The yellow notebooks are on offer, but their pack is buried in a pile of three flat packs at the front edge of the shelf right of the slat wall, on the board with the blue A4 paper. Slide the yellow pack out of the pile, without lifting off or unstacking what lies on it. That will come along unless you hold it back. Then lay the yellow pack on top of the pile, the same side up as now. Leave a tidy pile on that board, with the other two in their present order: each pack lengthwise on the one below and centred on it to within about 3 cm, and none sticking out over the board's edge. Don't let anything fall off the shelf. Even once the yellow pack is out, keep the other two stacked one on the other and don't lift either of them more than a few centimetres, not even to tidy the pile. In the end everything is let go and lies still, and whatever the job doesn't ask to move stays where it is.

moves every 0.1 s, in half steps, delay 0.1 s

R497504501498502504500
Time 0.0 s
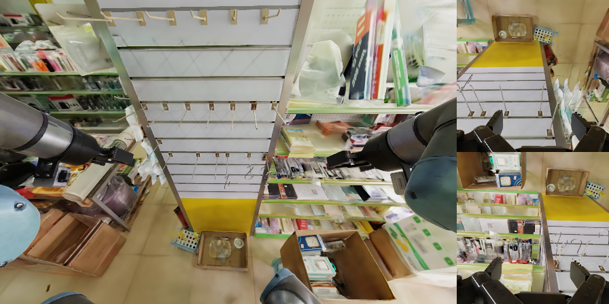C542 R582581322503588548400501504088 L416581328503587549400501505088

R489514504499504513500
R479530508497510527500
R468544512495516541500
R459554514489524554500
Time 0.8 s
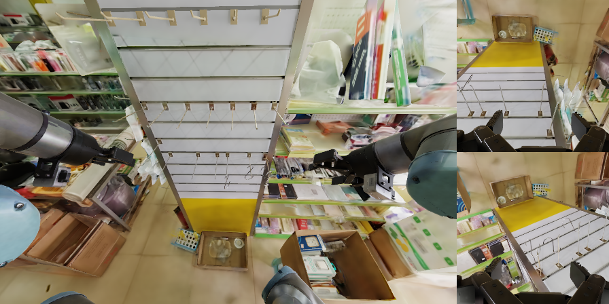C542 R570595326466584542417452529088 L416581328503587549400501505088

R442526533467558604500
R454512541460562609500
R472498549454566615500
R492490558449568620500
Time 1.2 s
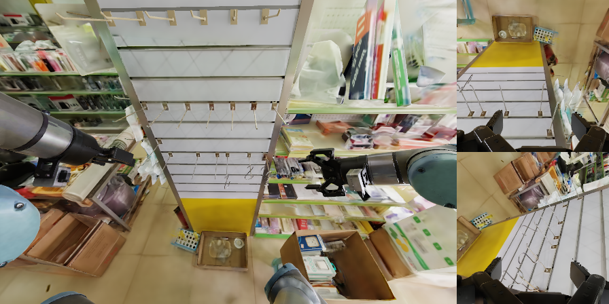C542 R560599332433558546479426564088 L416581328503587549400501505088

R518486563444570622500
R544488568442570621500
R569496567440568622500
R589508566441566623500
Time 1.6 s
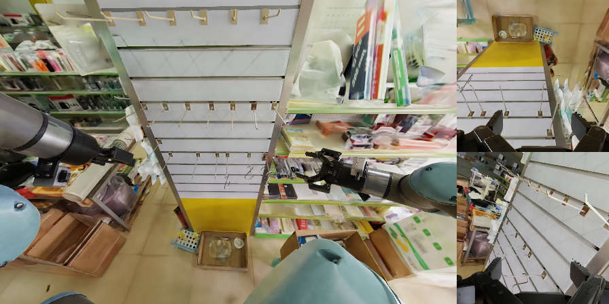C542 R564597344427521565558469575088 L416581328503587549400501505088

R607526560441564623500
R618544550443562619500
R621562538445558614500
R617574523450554607500
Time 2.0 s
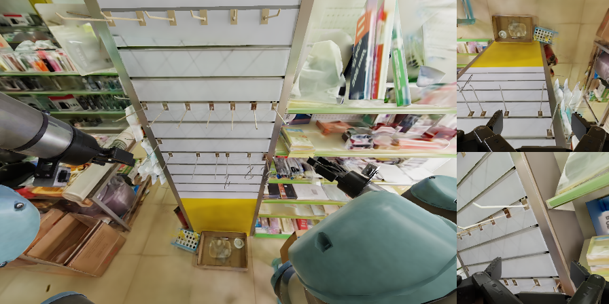C542 R583602355452500587576549542088 L416581328503587549400501505088

R608586513454550600500
R596590501460546591500
R581588494464542580500
R565580487470536568500
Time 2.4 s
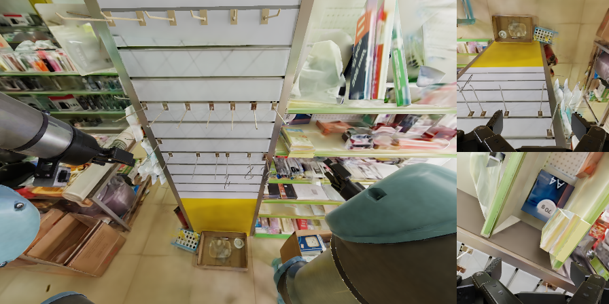C542 R602617357480506598537593502088 L416581328503587549400501505088

R548570486474530554500
R534554487483520538500
R519534491489512524500
R509514495496506509500
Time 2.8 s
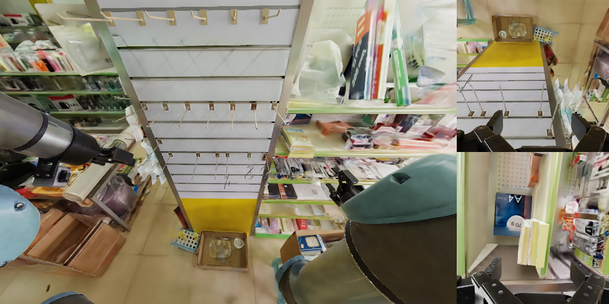C542 R611629355494516598504599484088 L416581328503587549400501505088

R501504498
hold
hold
hold
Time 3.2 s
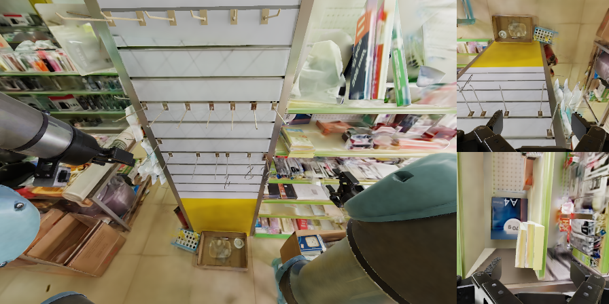C542 R611630354495517598501598483088 L416581328503587549400501505088

L505502504
L521504518503504499500
L543510536506510501500
L570518555511516500500
L593524567513520501500
L616528573513524499500
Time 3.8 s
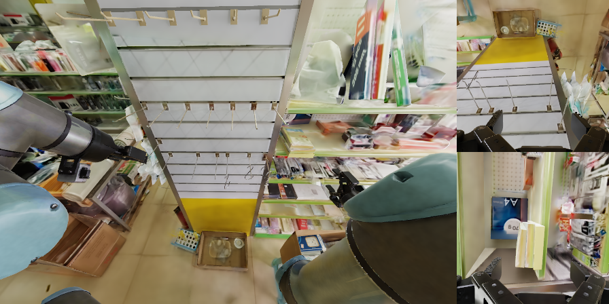C542 R611630354495517598501598483088 L425583335507585552401500512088

L637534571516528498500
L658538563519530497500
L672542550519532495500
L683544535520532494500
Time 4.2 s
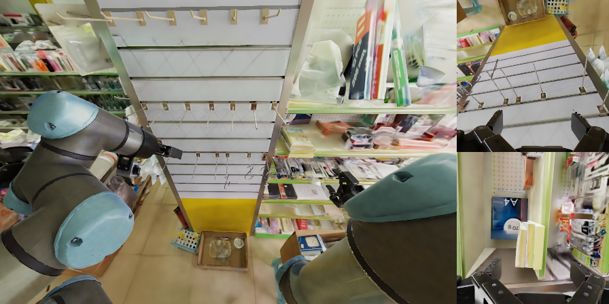C542 R611630354495517598501598483088 L451590347518579559404500529088

L687546517518532493500
L689548498519532491500
L684546481517532490500
L674546463517532490500
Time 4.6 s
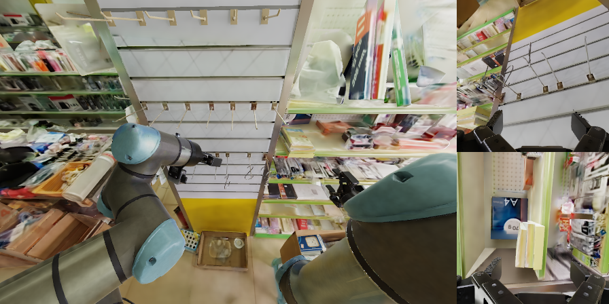C542 R611630354495517598501598483088 L486598350534570563412499548088

L658540450516530489500
L641538442514528489500
L623534439511524490500
L601530440510520491500
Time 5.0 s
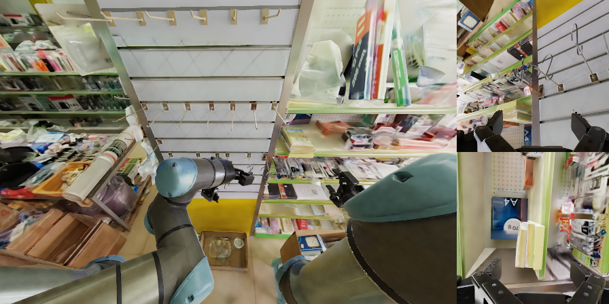C542 R611630354495517598501598483088 L514605341551561561423500564088

L578522447508516492500
L555516459507514494500
L533510475503508497500
L514506489
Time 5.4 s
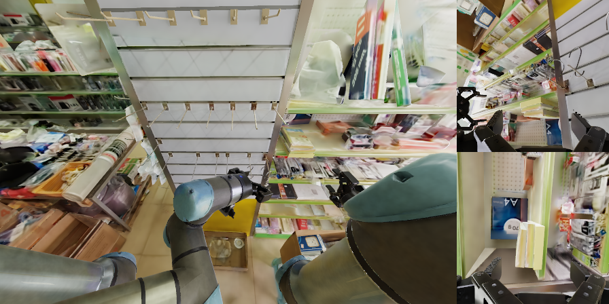C542 R611630354495517598501598483088 L528609332560555558430500572088

L503502497
hold
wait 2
L510498507
L536494522
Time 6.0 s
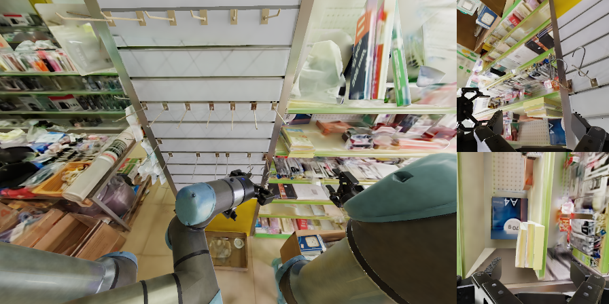C542 R611630354495517598501598483088 L529610331560555558431500572088

L574490550
L608494576
L632506598
L644524614
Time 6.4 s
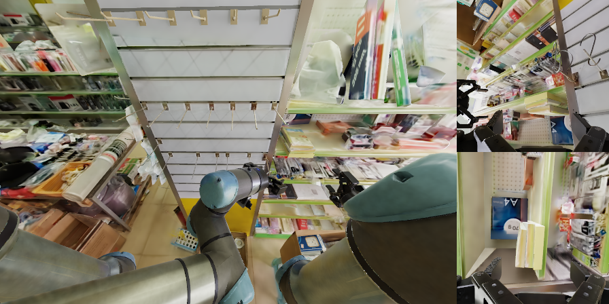C542 R611630354495517598501598483088 L544609341560555558431500572088

L647542626
L638560633
L621572628
L595576612
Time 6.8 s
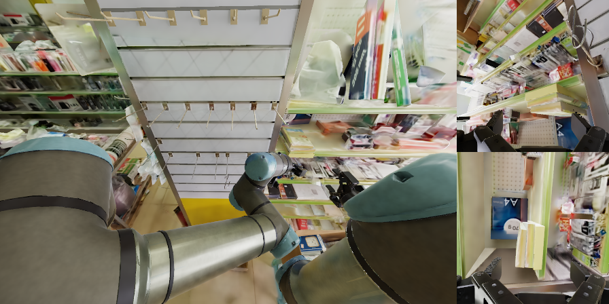C542 R611630354495517598501598483088 L570617364560555558431500572088

L570568588
L541546555
L517520525
L504504506
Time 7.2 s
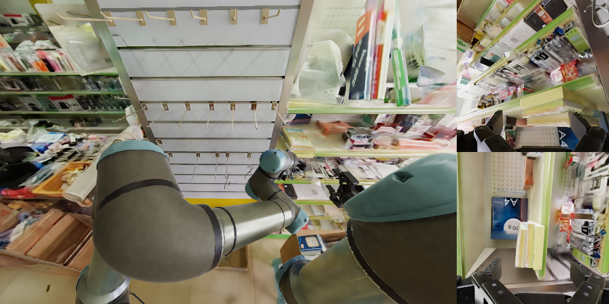C542 R611630354495517598501598483088 L582628378560555558431500572088

hold
hold
hold
R500504511502498501500 L510502507500500500489
R498508523504498502500 L519506511500500500489
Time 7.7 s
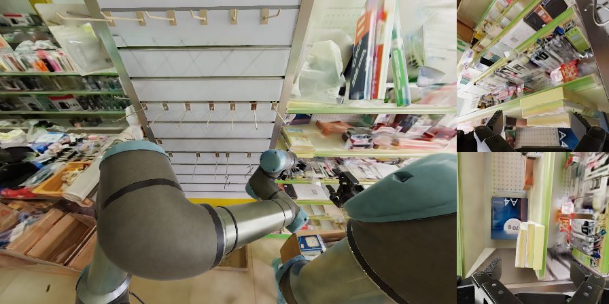C542 R611630354495517598501598483088 L582628379560555558431500572087

R498508523 L517508510500500500489
R498508523504500502500 L517508510500500500478
R498510523504500500500 L521508512500500500478
R498514530506498501500 L526510516500500500478
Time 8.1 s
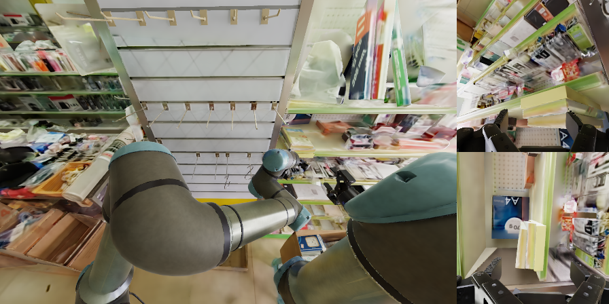C542 R611631358495515599501599485088 L585629381560555558431500572069

R498514530 L526512516500500500494
R498510523 L517508510
R498508523502500501500 L517508510500500500478
R498510525504498500500 L519508511500500500478
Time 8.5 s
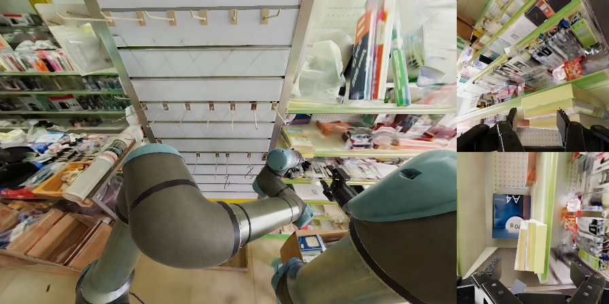C542 R610633363494513599501599487088 L590630383560554558431500572054

R498512530506498501500 L526510516500500500479
R498514530506498501500 L526510516
R499510522 L519508511
R498510523 L519508511499500502478
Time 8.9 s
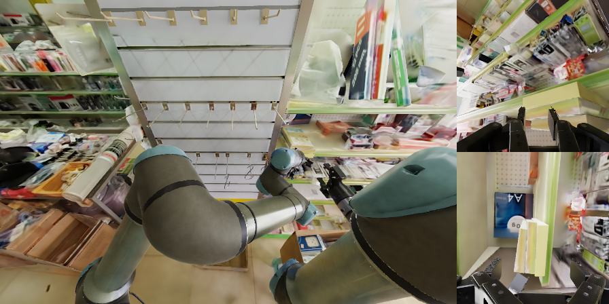C542 R610635368493509599501600491088 L594631386561554558431500572033

R498510525504498502500 L521508512499500502478
R498512530 L525510513500500500480
R499512528506498501500 L521510512
R498510523 L519508511
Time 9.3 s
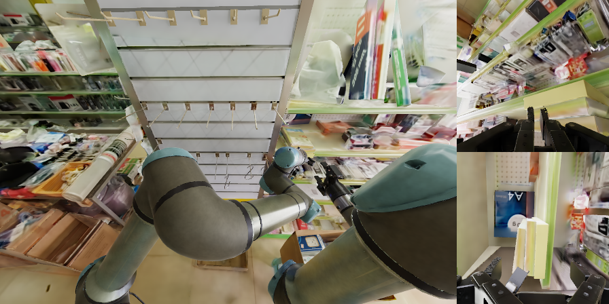C542 R609637373492507599500600493088 L597633388560554558431500572011

R499508522 L514506508500500500489
R498508519502500501500 L511506505499500502489
R500506520 L507506503499500502489
R499506517504498502500 L507504503
